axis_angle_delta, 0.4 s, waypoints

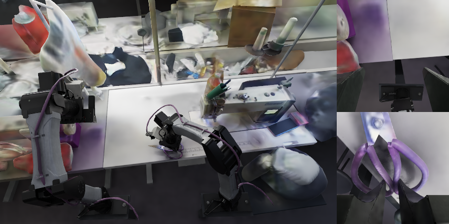R 255 -53 33, -4 9 -99, 94 -34 -7, 18. L 280 326 306, 48 0 -88, 2 -100 1, 87. Camera -89 -13 901, 56 -1 -83, -2 -100 -1

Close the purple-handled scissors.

right position: 4.4 4.9 1.5; rotation: 0.08 -0.17 0.98 22.8; gripper: 0.0
left position: 0.0 0.0 0.0
